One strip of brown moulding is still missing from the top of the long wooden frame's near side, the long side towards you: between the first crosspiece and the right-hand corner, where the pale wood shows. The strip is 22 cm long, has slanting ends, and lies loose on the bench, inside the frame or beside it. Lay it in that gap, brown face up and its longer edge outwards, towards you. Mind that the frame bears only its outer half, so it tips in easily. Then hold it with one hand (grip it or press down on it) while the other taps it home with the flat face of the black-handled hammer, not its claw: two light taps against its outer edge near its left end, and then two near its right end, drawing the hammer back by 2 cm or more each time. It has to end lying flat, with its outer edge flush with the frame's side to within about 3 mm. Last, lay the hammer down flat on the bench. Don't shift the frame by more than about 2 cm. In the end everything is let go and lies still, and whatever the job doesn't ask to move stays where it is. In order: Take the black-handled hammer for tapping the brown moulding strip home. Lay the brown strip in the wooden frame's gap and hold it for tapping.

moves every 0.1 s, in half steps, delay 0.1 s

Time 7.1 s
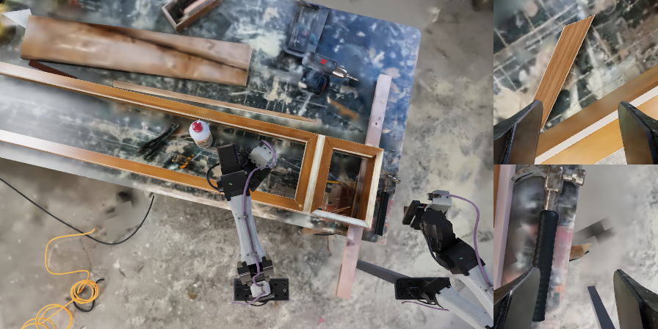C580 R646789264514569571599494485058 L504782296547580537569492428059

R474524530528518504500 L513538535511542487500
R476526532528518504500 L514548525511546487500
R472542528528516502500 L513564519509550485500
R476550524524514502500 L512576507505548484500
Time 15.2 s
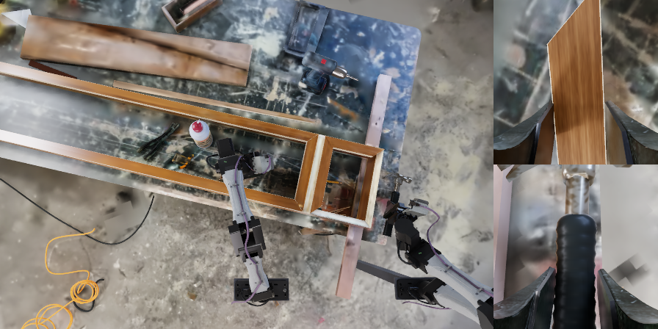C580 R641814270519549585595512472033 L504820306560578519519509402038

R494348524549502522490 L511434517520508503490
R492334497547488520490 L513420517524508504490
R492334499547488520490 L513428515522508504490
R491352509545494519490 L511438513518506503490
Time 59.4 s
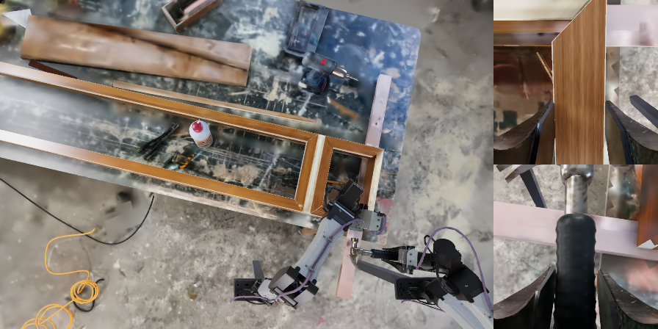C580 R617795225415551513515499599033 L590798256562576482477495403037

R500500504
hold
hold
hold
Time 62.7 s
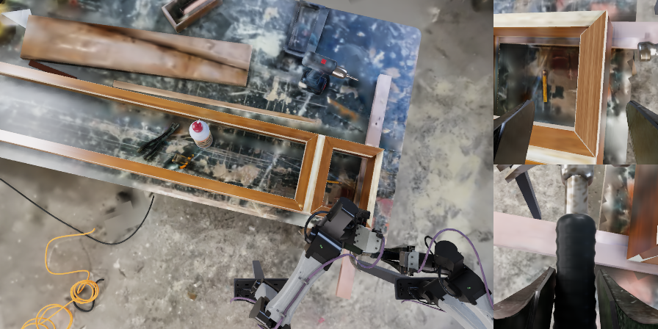C580 R614788226414548515513493599033 L580759252575566505485525404074

R508460561508542499490 L458450469496492502500
R521484572502554496490 L474470476
R524494576498558496490 L485480483
R528494578498560498490 L489480491
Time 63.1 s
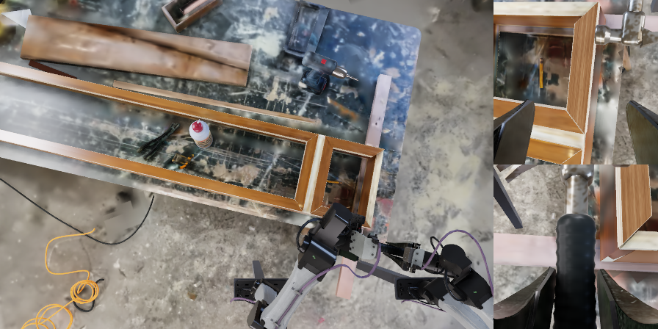C580 R615782232417548530528490595033 L574754248574567506488522403074

R528492580500562502490 L492478497504498496500
R532486581502564504490 L494476500506498494500
R532484581504564506490 L496474500506498494500
R534484581503564508490 L498476500506500494500
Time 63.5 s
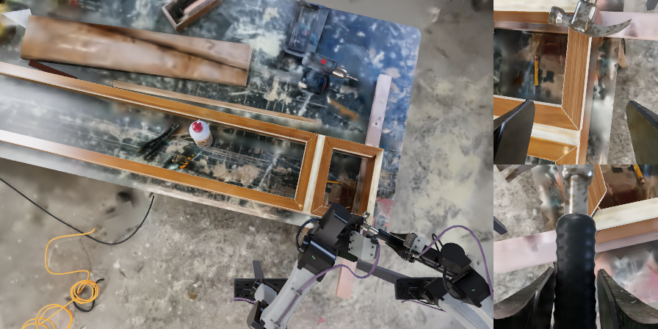C580 R619783241429552548552493585033 L573754248574567506488521403074

R536482579505564510490 L500482500
R538478579507566513490 L500492500
R542476577509566515490
R544478578509566517490
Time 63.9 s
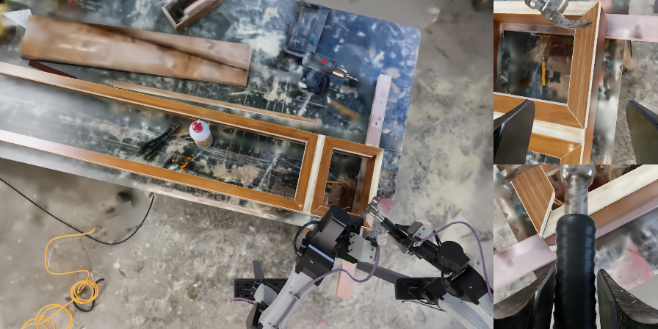C580 R624784248443552563573496569033 L573751248575566508489524404074

R546478576511566517490
R549480574511568517490
R553482572511568517490
R555486568513570517490
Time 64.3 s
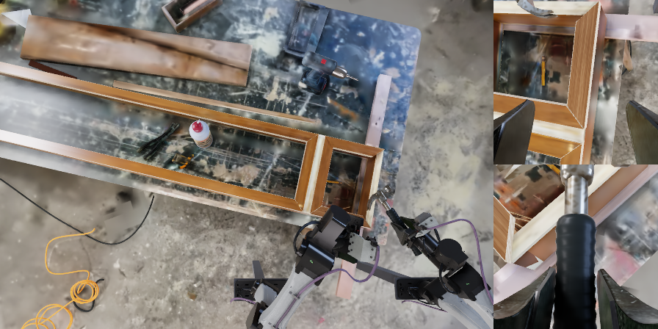C580 R628783255457550575587501549033 L573751248575566508489524404074

R557488566515570517490
R562492563515570517490
R564498561515572517490
R566510555513572515490
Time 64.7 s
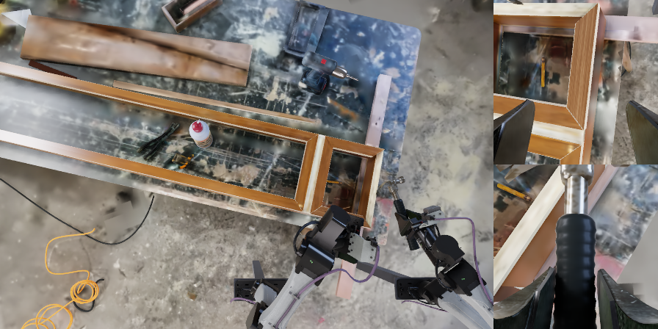C580 R633783262476547585597507524033 L573751248575565508489524404074

R568520551513572513490
R571540547511572509490
R573558546510574507490
R558576534504560500490
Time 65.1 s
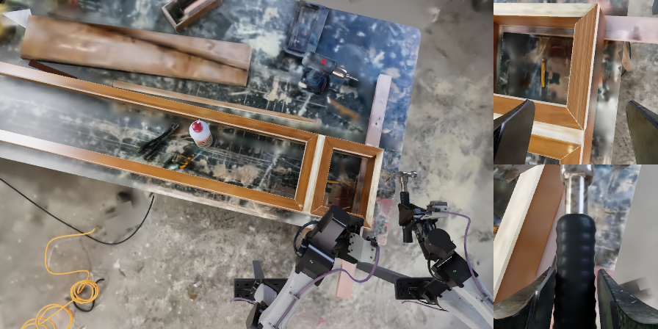C580 R638787268497546589599512497033 L573751248575565508489524404074

R545584521500548494490
R533580511499536490490
R524580500497526486490
R519584491493520483490
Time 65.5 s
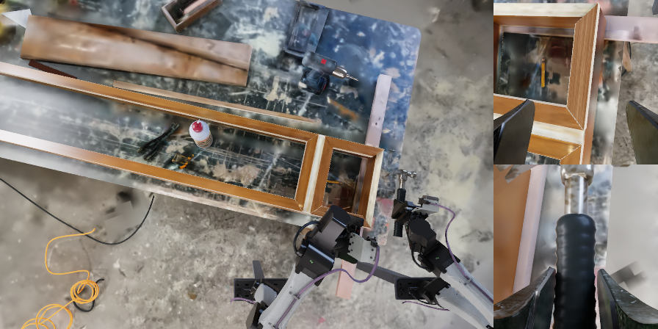C580 R640800271512551585598509481033 L573751248575565508489524404074

R521584486491516481490
R523586490497516484490
R527578494503518486490
R528568496507518488490
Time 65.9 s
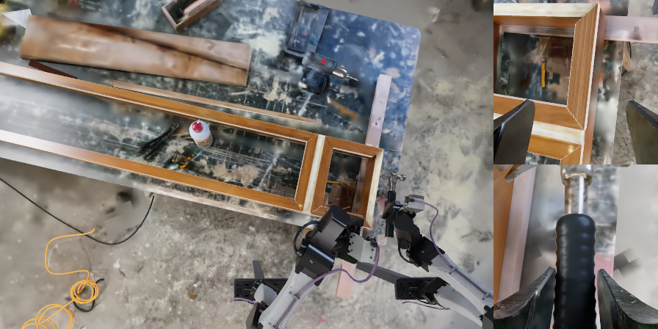C580 R637813270514557581598503481033 L573751248575565508489524404074

R528552500509518491490
R530538502511518491490
R532530500511518491490
R535530495509518491490
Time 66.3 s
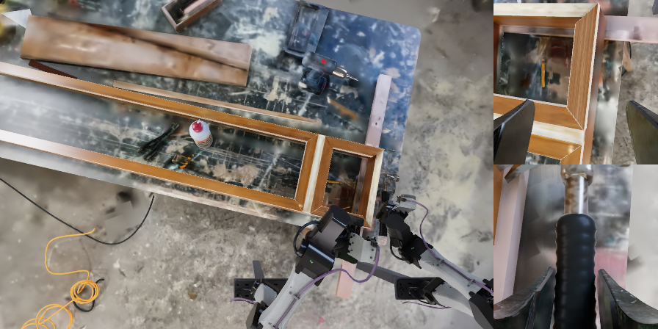C580 R635821271514557581598503481033 L573751248575565508489524404074

R539526489507516488490
R543530485503516486490
R541534483501514486490
R539538483501514484490
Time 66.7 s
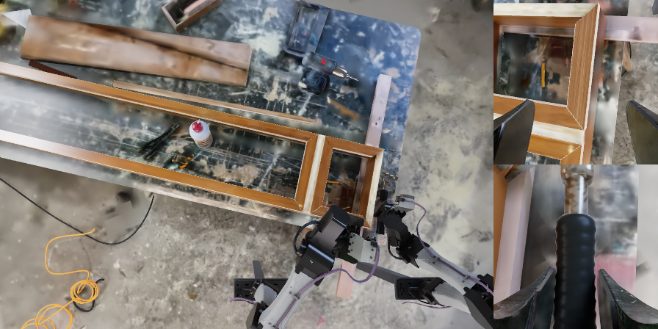C580 R634822272515554583598506479033 L573751248575565508489524404074

R540538481499512484490
R540538479497512484490
R540540475495510486490
R540538475495510486490
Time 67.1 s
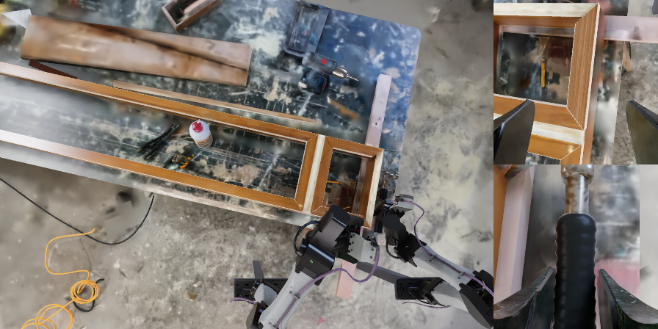C580 R634823273516552584597506477033 L573751248575565508489524404074

R540536473493508485490
R540534473493508483490
R540534471493508483490
R540534471493508483490
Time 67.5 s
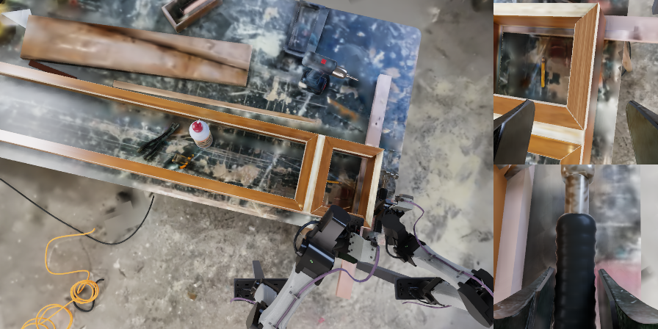C580 R634824274516552584597507477033 L573751248575565508489524404074

R540534471493508483490
R540532473491508483490
R538530477491508483490
R534526478489506485490
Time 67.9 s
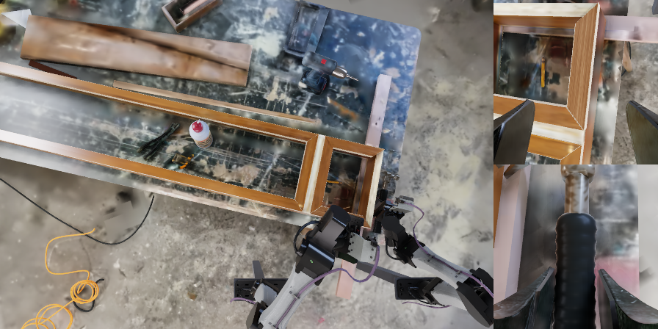C580 R635825273517550585597507476033 L573751248575565508489524404074

R532526480489506485490
R527526482489504485490
R525524482489502487490
R519522483489500487490
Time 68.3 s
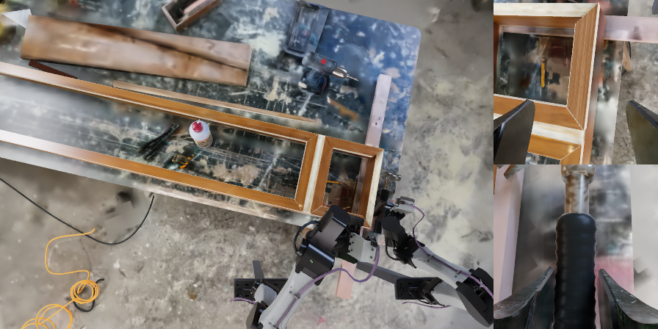C580 R635825273519549585596507474033 L573751248575565508489524404074

R517522483489500489490
R517522483489500489490
R517522483489500489490
R515522483489498489490
R515522483489498489490
R515522483489498489490
R515522483489498489490
R515522483489498489490
R515522483489498489490
R515522483489498489490
R515522485489498489490
R513522485489498489490
R513520485489498489490
R515510493494500494490
R514500503498504498490
R514504499
R516508495494502496490
R517514493492502493490
R519518489491500491490
R519520487489500491490
R521522486489500491490
R521524484487500489490
R521524486487500489490
R521524486487500489490
R521524486487500489490
R521524486487500489490
R521524486487500489490
R521524486487500489490
R521524486487500489490
R521524486487500489490
R521524486487500489490
R521524486487500489490
R521524486487500489490
R521524486487500489490
R521524486487500489490
R514498497496502498490
R505470508508502505490
R511470511506504504490
R517468511506504504490
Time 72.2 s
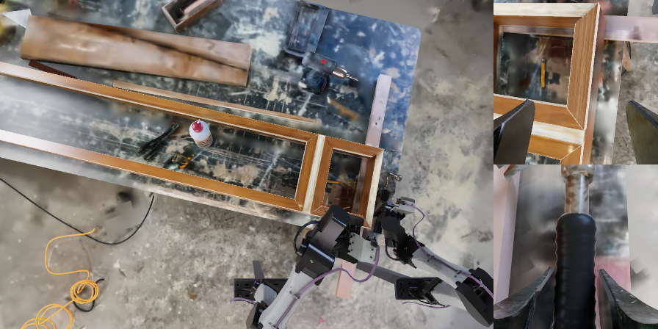C580 R637825272521549584596505473033 L573751248575565508489524404074

R514476507504502502490
R493470518509500509490
R487470517509498511490
R487478515507498509490
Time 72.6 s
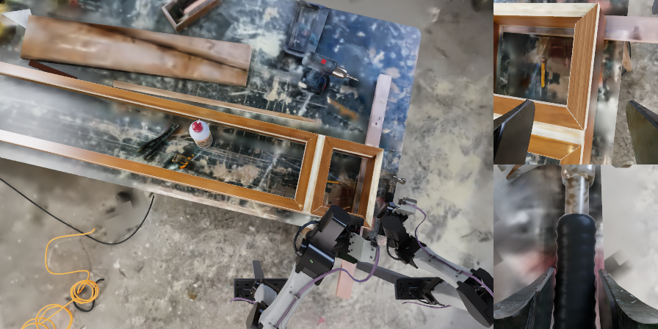C580 R641827270526552582596499471033 L573751248575565508489524404074

R489484513506498506490
R489488511504498506490
R489490511504498506490
R487494509502496504490
R487500507500496504490
R488502505
R486504505498496502490
R486508503
R486508503
R486508503498494502490
R486508503496494504490
R486508503496494504490
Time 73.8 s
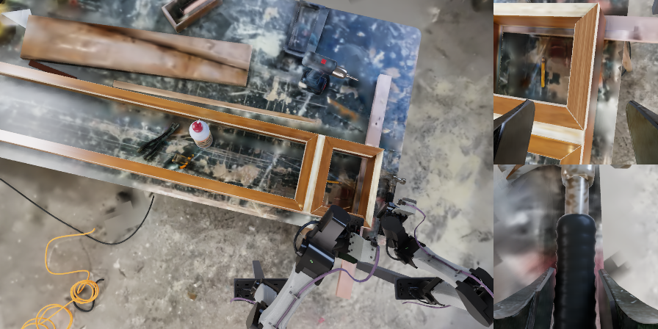C580 R641827270527551582595498470033 L573751248575565508489524404074

R486508503496494504490
R486508503496494504490
R486508503496494504490
R486508503496494504490
R486508503496494504490
R486508503496494504490
R486508503496494504490
R486508503496494504490
R486508503496494504490
R478504502498492506490
R472498502500490506490
R472498502500490506490
R476498504500492506490
R478500504498492506490
R478502502498492506490
R478502502498492506533
R478502502498492506533
R478502502498492506530
R465504505497488512500
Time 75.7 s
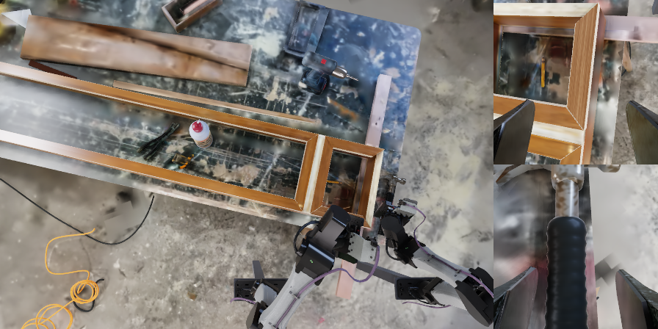C580 R643827270530549582594495468064 L573751248575565508489524404074

R465504505497488512500
R465504505497488512500
R465504505497488512500
R465488509501488516500
R463472513507488519500
R464452519512490523500
R466430526518492529500
R472402530526494534500
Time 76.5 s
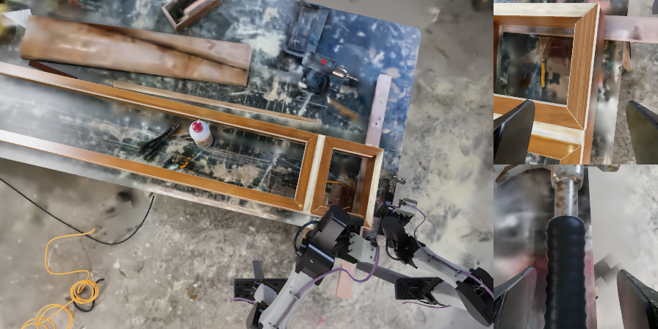C580 R643826269530550581595495468065 L573751248575565508489524404074

R475378540535498539500
R481364545541500539500
R485366543541502537500
R485384535534500533500
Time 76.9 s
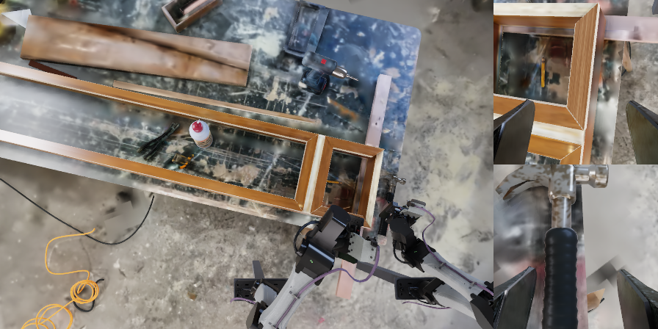C580 R645818270528548583595501467065 L573751248575565508489524404074

R486400529530500530500
R480414529526498528500
R472422532526496528500
R467426534528496528500
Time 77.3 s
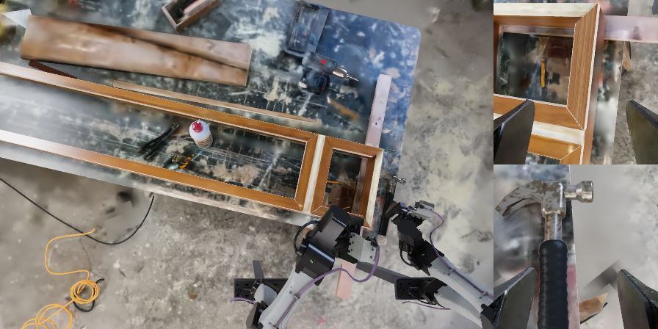C580 R648814269529547583594503465065 L573751248575565508489524404074

R465424538530496528500
R463422539530496528500
R463422539530496528500
R465426538530496528500
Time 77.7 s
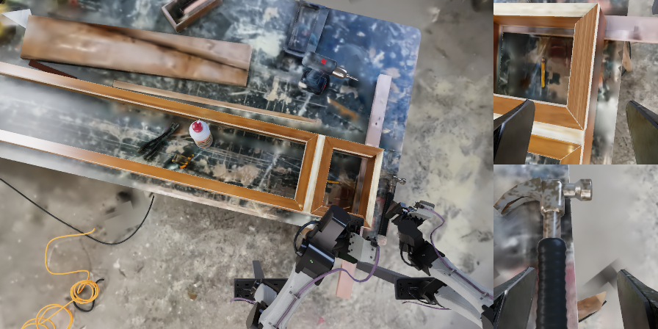C580 R648813269528547584594504466065 L573751248575565508489524404074

R469434536526498524500
R474446532523500520500
R480460527519500515500
R487474517513500511500
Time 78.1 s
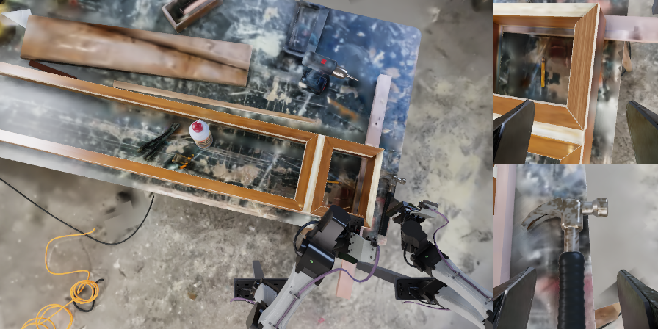C580 R645807272524543587594513468065 L573751248575565508489524404074

R491486509509500509500
R496492506506502504500
R500496502
hold
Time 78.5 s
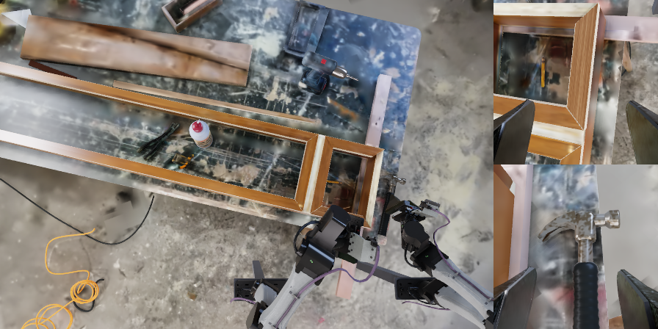C580 R643804274522539589593519469065 L573751248575565508489524404074

R502504498
R502504498
R502504498
R502504498
R502504498
R502504498
R502504498
R502504498
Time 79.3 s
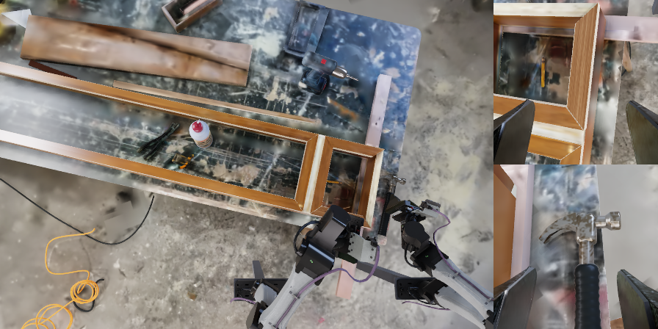C580 R643804274522539589593519468065 L573751248575565508489524404074

R502504498
R502504498
R502504498
R500504498
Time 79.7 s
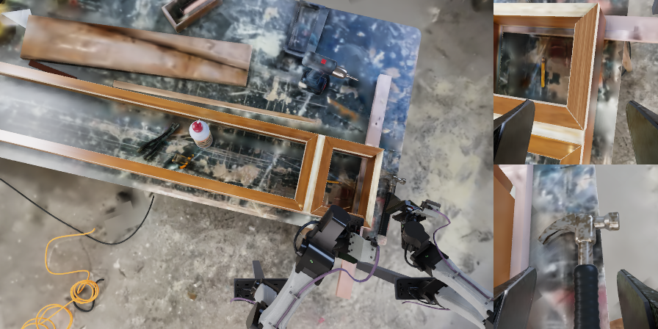C580 R643804274523538589593519468065 L573751248575565508489524404074

R500504498
R500504498
R502504498
R502504498
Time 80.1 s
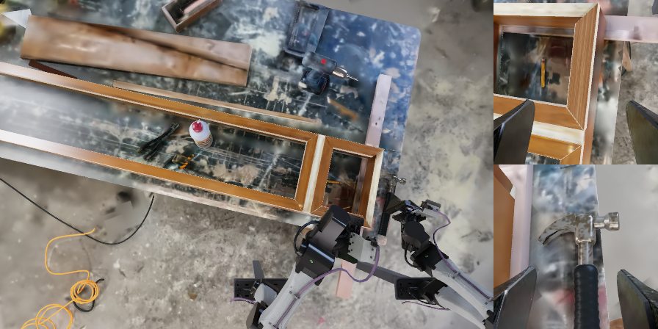C580 R643804274523538589593519468065 L573751248575565508489524404074

R502504498
R500504498
R500504498
R500504498
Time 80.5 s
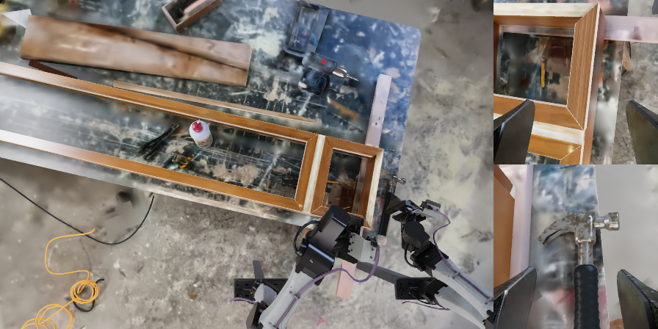C580 R643804274523538589593519468065 L573751248575565508489524404074

R502504498
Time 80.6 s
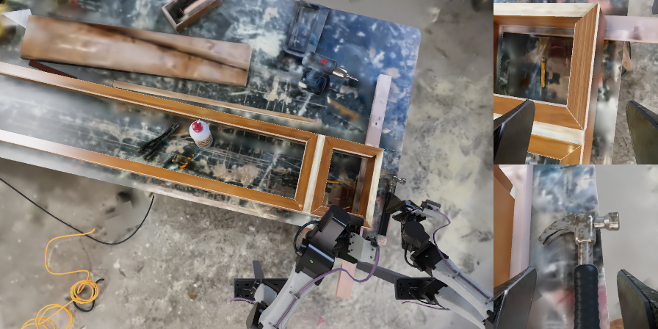C580 R643804274523538589593519468065 L573751248575565508489524404074

done
